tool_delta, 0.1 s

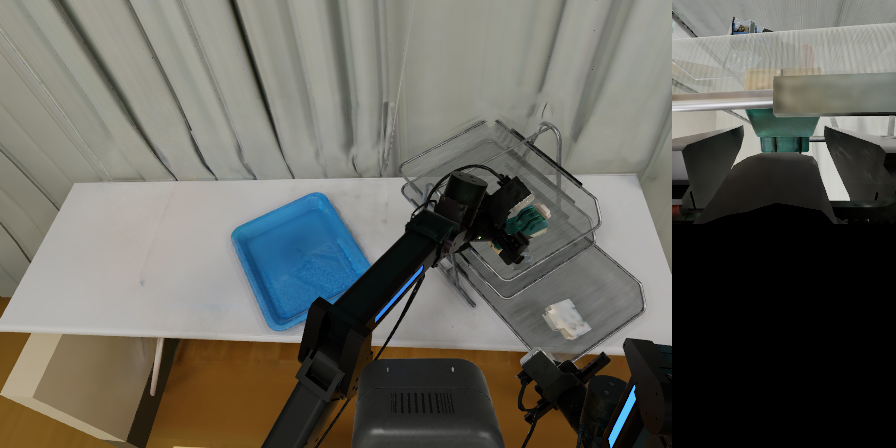R 259 896 321, -16 50 85, -75 49 -43, 4. L 236 772 536, 77 55 32, -39 0 92, 66. Camera 956, -11 80 60, 99 14 0

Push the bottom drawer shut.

R500500500500500500496 L509497504502501499501
